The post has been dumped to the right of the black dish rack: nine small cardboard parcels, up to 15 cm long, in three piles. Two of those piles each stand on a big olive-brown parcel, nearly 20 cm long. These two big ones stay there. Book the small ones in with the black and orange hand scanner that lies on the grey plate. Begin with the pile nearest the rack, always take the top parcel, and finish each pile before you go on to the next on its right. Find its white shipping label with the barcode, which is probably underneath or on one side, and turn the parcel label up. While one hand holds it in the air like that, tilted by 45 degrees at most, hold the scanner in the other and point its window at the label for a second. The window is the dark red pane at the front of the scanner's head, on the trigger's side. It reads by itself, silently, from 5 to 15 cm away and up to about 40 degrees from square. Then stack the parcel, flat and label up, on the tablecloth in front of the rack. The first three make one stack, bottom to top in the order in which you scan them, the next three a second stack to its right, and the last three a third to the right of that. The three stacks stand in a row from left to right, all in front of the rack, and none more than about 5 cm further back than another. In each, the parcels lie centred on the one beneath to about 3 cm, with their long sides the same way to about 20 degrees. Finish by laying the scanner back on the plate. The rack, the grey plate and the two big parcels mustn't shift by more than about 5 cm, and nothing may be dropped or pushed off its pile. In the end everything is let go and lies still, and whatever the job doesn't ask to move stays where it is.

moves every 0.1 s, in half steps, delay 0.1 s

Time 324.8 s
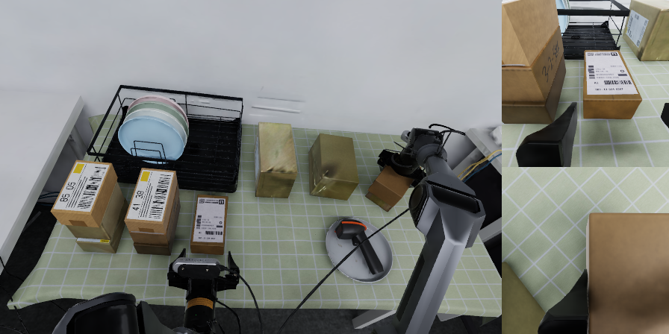C552 R634675384521595524574501432083 L495674317501540591600501499099

R502498498
hold
R502484498 L512490503492500488500
R502468498 L523480505487502477500
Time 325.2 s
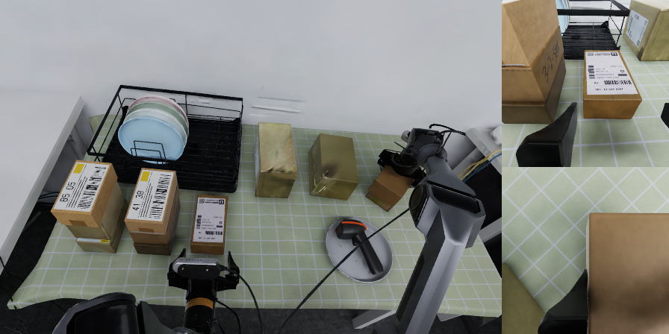C552 R634675384521595524573501432083 L495674317501541591600500498099

R495450495501500504490 L535468510479502467500
R490434492505500507490 L540462513476502460500
R473430484509502516490 L546458514475502457500
R458436476513506525490 L548458513475504456500
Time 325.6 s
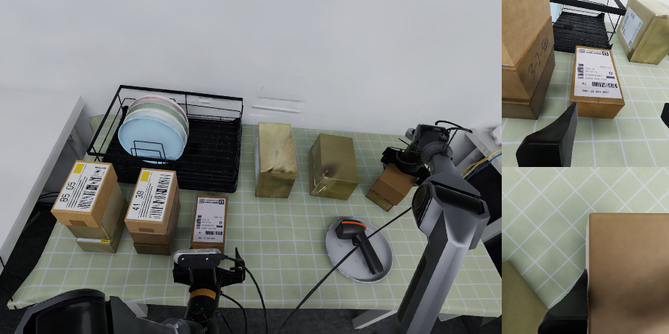C552 R634668383519595525572504431083 L501669318511552585598481499099

R446450467513506534490 L550456513475504456500
R438460464514506538490 L548454513473504455500
R438464466516506536490 L548452513473506457500
R437464470518508537490 L548452513473506457500
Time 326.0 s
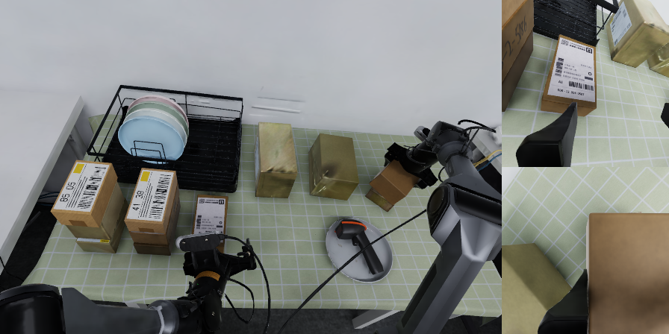C552 R626662376502596529566521428083 L508663319525560576591459502099

R436464474521508535490 L546452512473504457500
R436464474521510535490 L546450512473504455500
R436464474521510533490 L545448510473502455500
R436464474521510533490 L545446510473504455500
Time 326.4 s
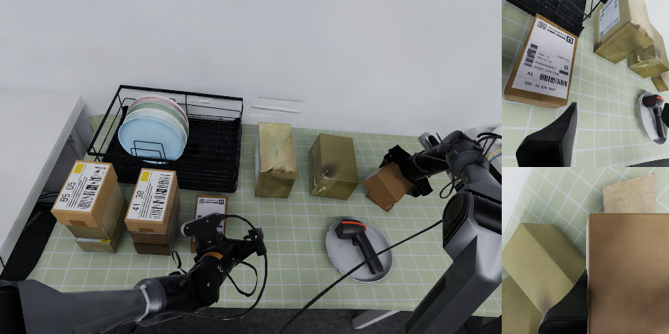C552 R616658369487592538555538426083 L515657321541563566579440509099

R436466474521510533490 L547444510473506457500
R436466474521510533490 L547444510473506457500
R438466474520512531490 L547442510472506459500
R438464474520512531490 L545440510472506459500
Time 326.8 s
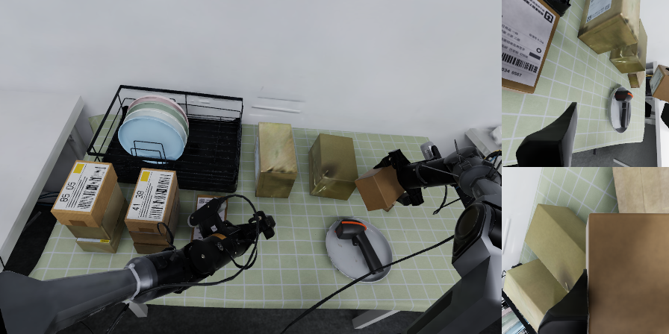C552 R606655363474584547542554427083 L522650323556562555563425520099

R438464474520512531490 L543438510472508459500
R438466474520512531490 L543438510472508459500
R438466474520512531490 L543440510470506459500
R438466474520512531490 L545444510470508459500
